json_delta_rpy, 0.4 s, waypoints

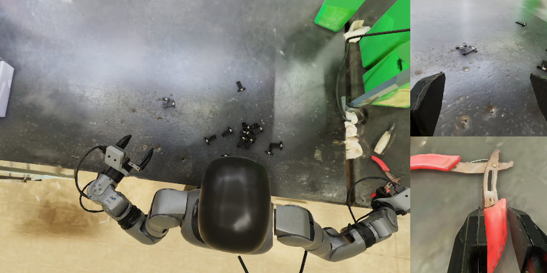R 127 -542 0, 58 -52 -63, -69 -72 -4, 22. L 159 279 117, 89 -37 -28, -36 -93 8, 80. Camera 34 57 813, 24 4 -97, 13 -99 0

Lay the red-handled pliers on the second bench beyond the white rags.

{"right": {"position": {"x": -8.7, "y": -1.8, "z": -3.2}, "rotation": {"roll": -0.1, "pitch": 1.8, "yaw": -0.3}, "grip": 0.50}, "left": {"position": {"x": 0.0, "y": -0.1, "z": 0.2}}}
